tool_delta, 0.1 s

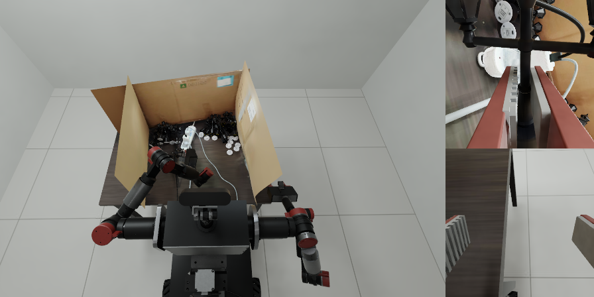R 341 1253 480, -5 63 77, 100 3 3, 70. L -199 1215 660, -32 45 83, 20 -83 53, 8. Camera 1324, 2 87 49, 100 -2 0

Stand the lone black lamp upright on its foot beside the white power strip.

L526489522485506546494
